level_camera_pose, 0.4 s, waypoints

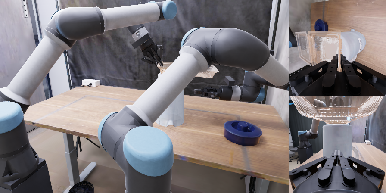R 273 314 939, -99 0 17, 17 0 99, 1. L 74 181 976, 55 83 -10, -82 56 14, 7. Camera 486, 0 34 94, 100 0 0
R568578485401500517517500599001 L519545494555583490418556514007

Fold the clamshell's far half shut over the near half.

R568579485401500517517500599000 L518546494555583490418556514000
